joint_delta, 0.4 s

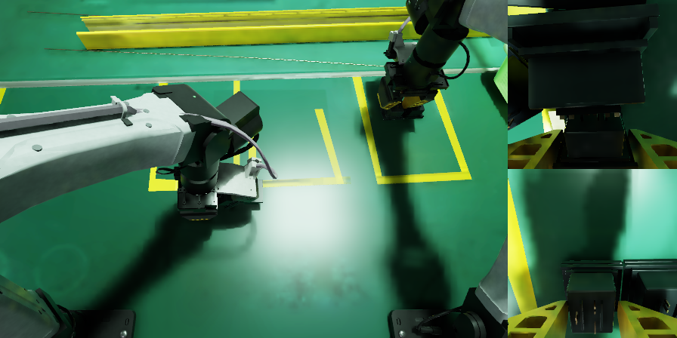R joints 3 129 104 -66 0 0, 430 -287 34, -2 0 -100, 5 -100 0, 32. L joints -44 107 69 -59 -5 42, 226 113 32, -3 15 -99, -100 -7 1, 42. Camera 52 13 563, 39 0 -92, 0 -100 0

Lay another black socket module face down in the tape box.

R500495522474500500499 L501489531457502502458
